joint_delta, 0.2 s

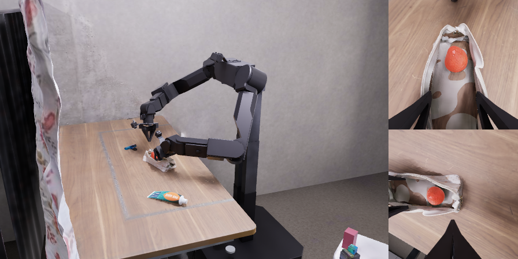R joints -56 28 73 -92 -78 -37 72, 568 -73 101, 5 28 -96, 37 -90 -24, 0. L joints 27 -24 -37 84 41 -39 -52, 540 51 48, 20 -67 -72, -93 -35 6, 60. Torso joints 13. Base. Camera 953 1651 799, -33 -88 -34, -94 35 0

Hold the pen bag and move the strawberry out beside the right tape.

R499500499500499499500500 L500500500500500500500501 B500500500
